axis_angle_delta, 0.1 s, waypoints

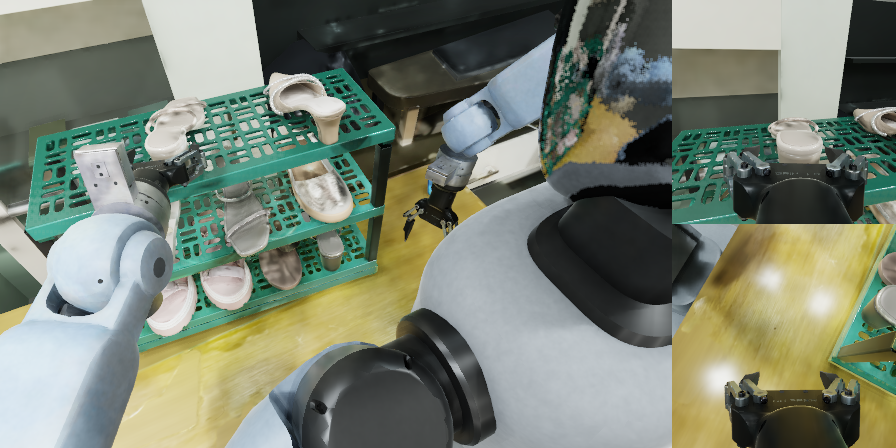R 342 -156 162, -12 25 -96, 91 41 0, 83. L 496 282 495, 93 -25 -27, -26 -96 0, 89. Camera -70 266 887, 59 -29 -75, -44 -90 0

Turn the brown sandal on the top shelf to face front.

right position: 0.0 0.0 0.0; rotation: -0.70 -0.56 0.44 0.9; gripper: 8.4
left position: 0.0 -0.5 0.0; rotation: 0.23 0.30 -0.93 0.2; gripper: 3.8
